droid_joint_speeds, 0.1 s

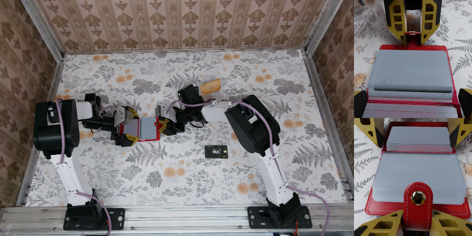R joints 36 130 80 -3 -46 -42, 342 87 13, -8 82 -56, 100 8 -2, 22. L joints 5 116 60 -34 62 90, 334 190 25, 7 -88 -47, -100 -9 0, 93. Camera -162 -1 947, 50 3 -86, 0 -100 -3

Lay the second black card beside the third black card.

[0.00, -0.01, -0.02, 0.01, 0.00, 0.01, 0.87, -0.09, 0.15, 0.22, -0.25, -0.01, 0.18, 0.00]
